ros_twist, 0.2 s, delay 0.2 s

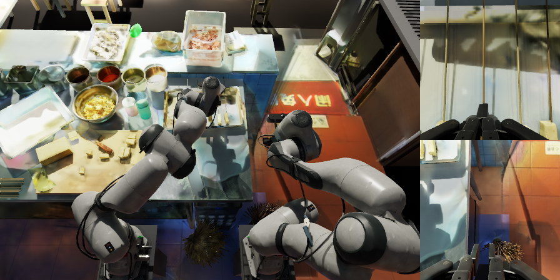R 392 -357 219, 25 0 -97, 0 -100 0, 17. L 730 -63 53, 32 1 -95, 6 -100 1, 2. Camera -184 -33 1255, 50 -2 -86, 0 -100 3

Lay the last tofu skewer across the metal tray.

right_twist: {linear: {x: 0.000, y: 0.000, z: 0.000}, angular: {x: 0.00, y: 0.00, z: 0.00}}
right_gripper: {position: 0.017}
left_twist: {linear: {x: 0.002, y: 0.000, z: -0.010}, angular: {x: 0.00, y: 0.00, z: 0.00}}
left_gripper: {position: 0.002}
